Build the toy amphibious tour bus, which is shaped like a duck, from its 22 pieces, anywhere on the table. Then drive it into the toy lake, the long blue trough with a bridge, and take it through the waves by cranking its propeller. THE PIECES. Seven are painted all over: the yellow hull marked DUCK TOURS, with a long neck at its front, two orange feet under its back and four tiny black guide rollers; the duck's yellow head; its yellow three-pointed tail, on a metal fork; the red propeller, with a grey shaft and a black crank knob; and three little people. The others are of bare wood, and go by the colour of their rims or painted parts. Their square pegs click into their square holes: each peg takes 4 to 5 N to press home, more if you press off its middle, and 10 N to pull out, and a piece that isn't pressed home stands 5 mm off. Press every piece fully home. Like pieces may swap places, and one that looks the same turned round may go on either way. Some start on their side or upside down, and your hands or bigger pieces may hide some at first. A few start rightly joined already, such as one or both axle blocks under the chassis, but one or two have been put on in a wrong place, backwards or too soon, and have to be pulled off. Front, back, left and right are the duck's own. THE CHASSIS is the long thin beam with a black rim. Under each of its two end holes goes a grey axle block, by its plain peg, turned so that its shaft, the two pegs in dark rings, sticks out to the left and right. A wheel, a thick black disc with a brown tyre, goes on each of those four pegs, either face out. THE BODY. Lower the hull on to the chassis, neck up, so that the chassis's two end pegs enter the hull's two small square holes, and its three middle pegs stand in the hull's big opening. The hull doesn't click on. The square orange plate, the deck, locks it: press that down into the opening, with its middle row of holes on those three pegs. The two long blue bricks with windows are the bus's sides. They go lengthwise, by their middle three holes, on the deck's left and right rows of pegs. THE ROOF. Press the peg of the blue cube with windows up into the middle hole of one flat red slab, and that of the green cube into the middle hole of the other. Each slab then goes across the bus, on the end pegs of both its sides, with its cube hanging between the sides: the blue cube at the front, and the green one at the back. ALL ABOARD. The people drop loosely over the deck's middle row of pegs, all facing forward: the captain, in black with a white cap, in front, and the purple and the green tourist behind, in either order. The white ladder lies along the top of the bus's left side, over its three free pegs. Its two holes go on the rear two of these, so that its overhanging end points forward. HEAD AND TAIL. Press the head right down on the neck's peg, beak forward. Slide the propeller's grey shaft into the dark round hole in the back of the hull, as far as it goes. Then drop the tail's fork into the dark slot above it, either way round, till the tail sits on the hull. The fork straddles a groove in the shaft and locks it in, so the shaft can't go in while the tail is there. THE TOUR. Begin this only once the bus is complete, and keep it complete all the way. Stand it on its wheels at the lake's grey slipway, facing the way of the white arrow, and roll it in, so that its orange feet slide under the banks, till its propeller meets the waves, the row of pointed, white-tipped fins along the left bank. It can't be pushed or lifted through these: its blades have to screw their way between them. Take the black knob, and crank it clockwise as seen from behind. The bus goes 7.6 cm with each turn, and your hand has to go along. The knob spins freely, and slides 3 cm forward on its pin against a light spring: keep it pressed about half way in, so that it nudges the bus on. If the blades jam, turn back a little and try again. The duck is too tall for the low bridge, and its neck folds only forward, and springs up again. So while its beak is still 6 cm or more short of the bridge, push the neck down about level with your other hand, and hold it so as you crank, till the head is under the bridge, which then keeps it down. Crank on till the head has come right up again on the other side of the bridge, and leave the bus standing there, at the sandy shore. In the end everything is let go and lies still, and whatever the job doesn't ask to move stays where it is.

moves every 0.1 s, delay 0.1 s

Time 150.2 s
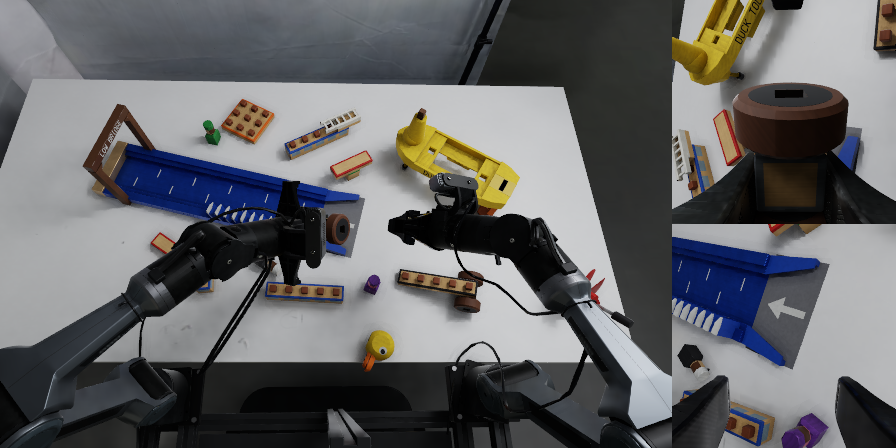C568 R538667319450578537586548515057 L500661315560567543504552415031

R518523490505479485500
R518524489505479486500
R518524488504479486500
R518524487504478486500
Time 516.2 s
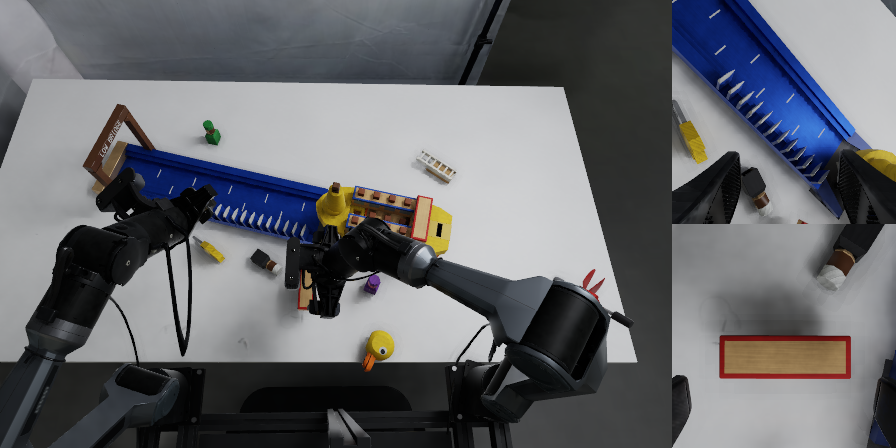C568 R495686300466594501503500600099 L447654321515579560575452545053

R500506501 L500494500
R500505500 L500494500
R500503500 L500494500
L499494501
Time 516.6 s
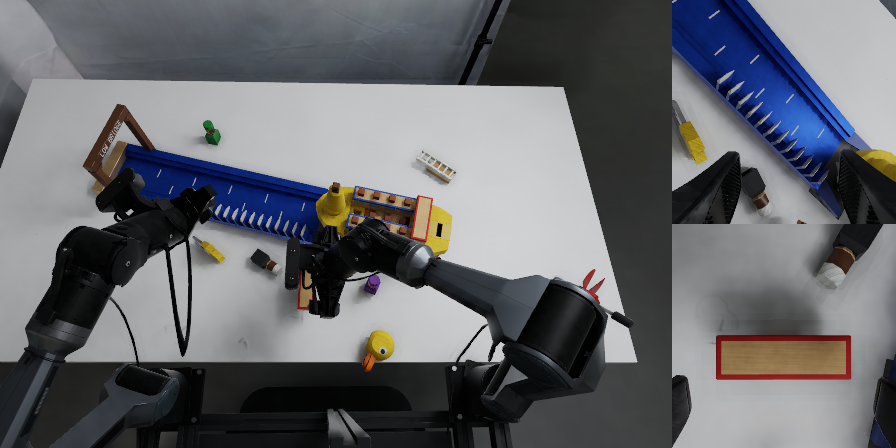C568 R495687301466594501503500600099 L447653321515578560575451545053

L499494501
L500494500
L500494500
L500494500
L499494501
L500494500
L500494500
L500494500
L500494501
L500494501
L500494500
L499494500
L499494501
L500494501
L500494500
L500494500
L500494501
R498504500 L500494500
R497508500 L500494500
R496511500 L499494501
R495511501 L499494501
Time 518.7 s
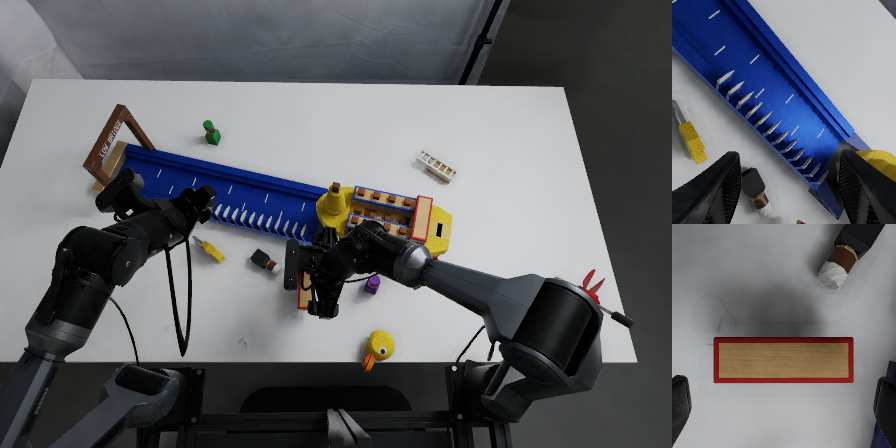C568 R494689301467594502503499600099 L447653321515578560575451545053

R495510501 L500494500
R496508500 L500494500
R496507500 L500494500
R496507500500499500500 L500495501
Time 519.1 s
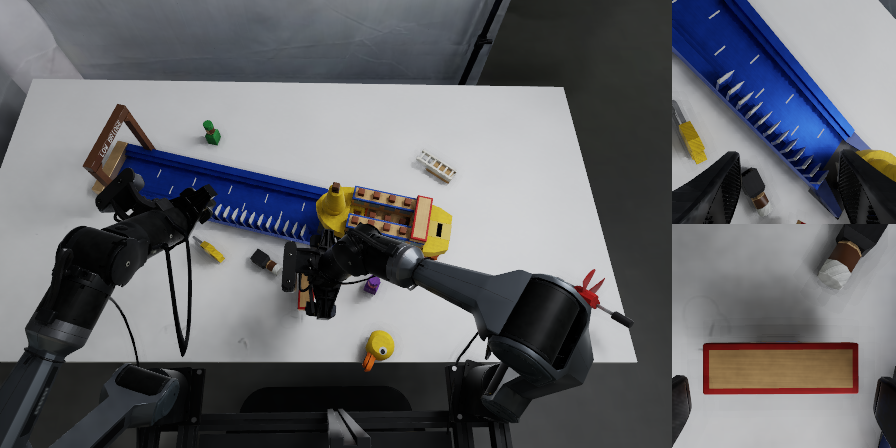C568 R493692301468595502503499600099 L447653321515578560575451545053

R495508500 L500495501
R496505499 L500494500
R497501500 L499494500
R497499500 L499494500
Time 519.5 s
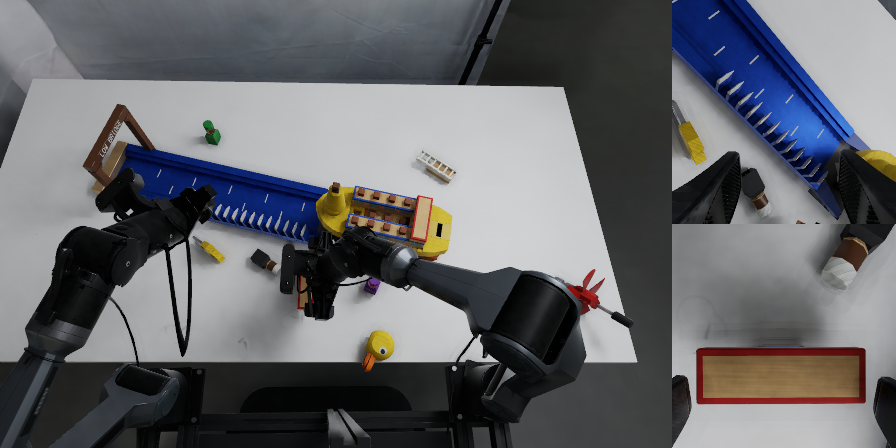C568 R492695301468595502503499600099 L447653322515578560575451545053

R498499500 L499495500
R498498499 L500495500
R498498500 L500495500
R498498500 L500494500
R498498500 L500494500
R498498500 L500494500
R498498500 L500494501
R498498500 L500494501
R498498500 L500494500
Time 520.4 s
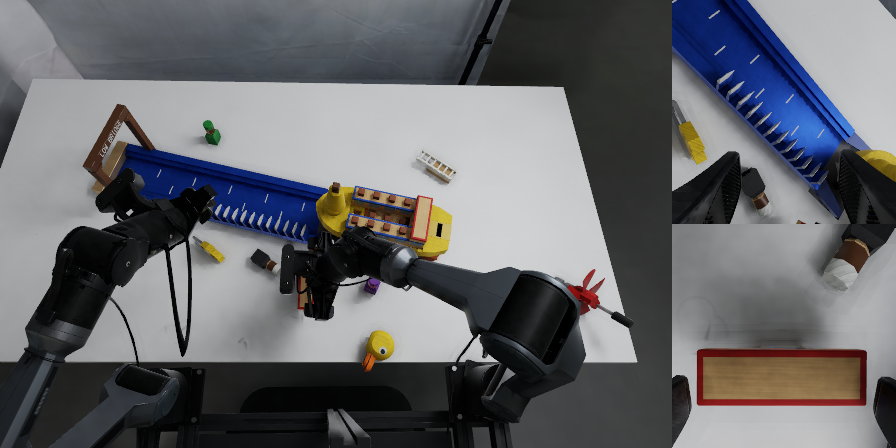C568 R492695301468595502502499600099 L447653321515578560575451545053

L500494500
L499494501
L499494501
L500494500
L500494500
L500494501
L500494500
L500494500
L500494500
L499494501
L500494501
L500494500
L500494500
L500494501
R499503499499500501500 L500494501
R498506499 L500494500
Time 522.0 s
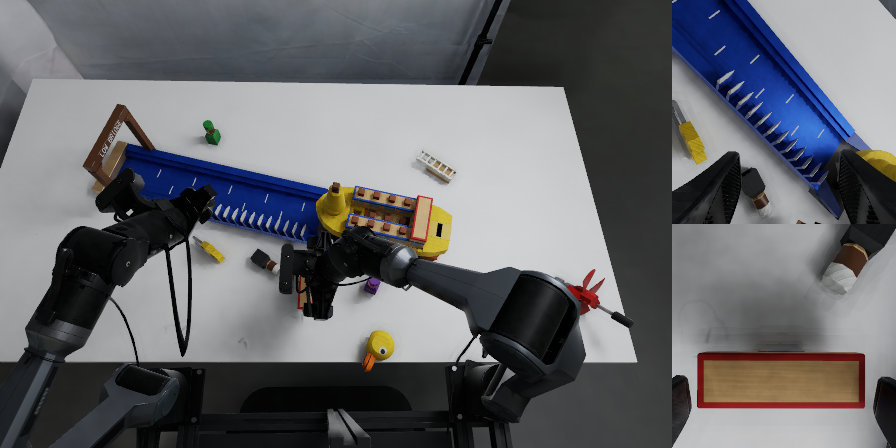C568 R492695301467595502502499600099 L447653321515578560575451545053

R497510500 L499494500
R496514501 L499494501
R497514501 L500494501
R498511500 L500494500
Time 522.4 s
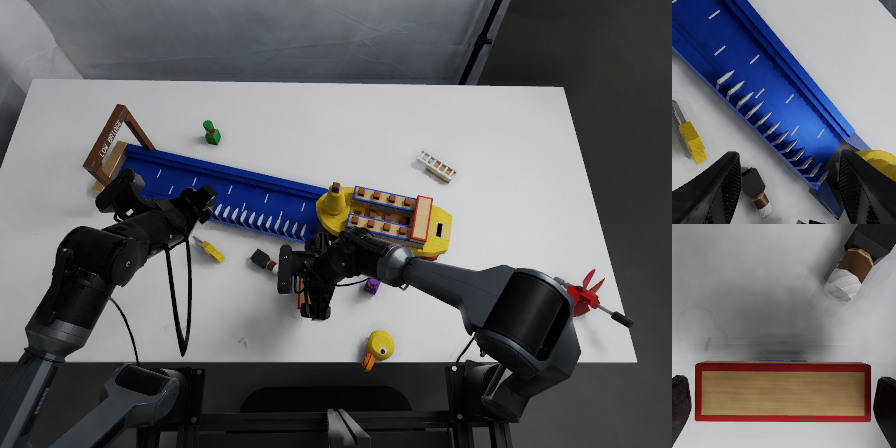C568 R490697301466594501502500600099 L447653321515578560575451545053

R500507500 L500494500
R501505500 L500494500
R502504500 L500494500
R502504500 L500494500
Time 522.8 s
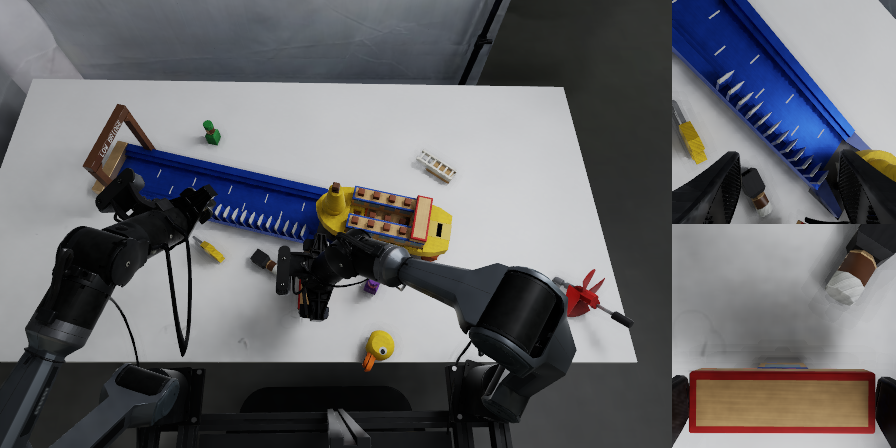C568 R490698301466594501502500600099 L447653321515578560575451545053

R502504500 L500494501
R502504499 L499494501
R502504500500500500460 L499494501
R502504499500500500460 L500494500
R502504500500500499460 L500494500
R502504500500500499460 L500494500
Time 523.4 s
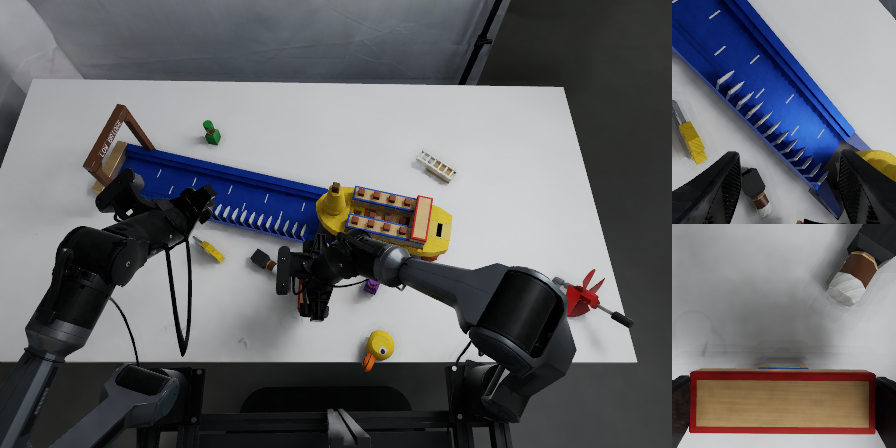C568 R490698301466594501502500600094 L447653321515578560575451545053

R502504500500500499460 L500494500
R502499500 L500494500
R502494500 L500494500
R502485500 L500494501
R503477499 L500494501
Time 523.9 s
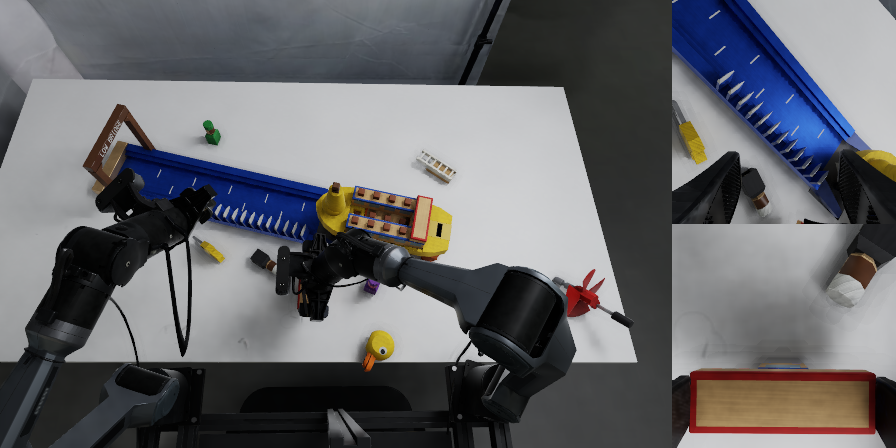C568 R489697301466594501502500600094 L447653321515578560575451545053

R503477500 L500495501
R503482500 L500495501
R503490500 L500495501
R503494500 L500495501
